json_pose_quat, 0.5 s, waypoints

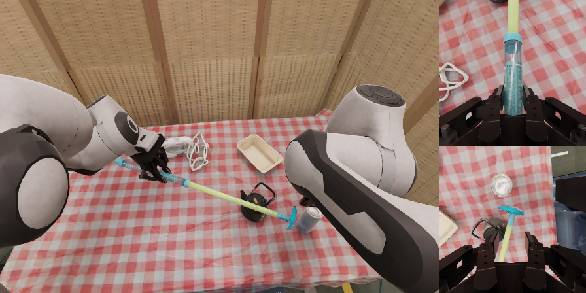R 351 -248 279, 4 7 -100, -99 12 -3, 37. L 506 165 123, -11 -43 -90, -94 34 -4, 25. Camera 39 -28 834, 65 0 -76, 1 -100 0
{"right": {"position": [0.351, -0.248, 0.279], "rotation": [0.038, -0.663, 0.747, 0.015], "gripper": 0.037}, "left": {"position": [0.506, 0.165, 0.123], "rotation": [0.174, 0.557, -0.798, 0.147], "gripper": 0.025}}

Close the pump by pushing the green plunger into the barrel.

{"right": {"position": [0.385, -0.234, 0.209], "rotation": [0.080, -0.590, 0.802, 0.054], "gripper": 0.000}, "left": {"position": [0.526, 0.215, 0.138], "rotation": [0.182, 0.566, -0.793, 0.133], "gripper": 0.000}}
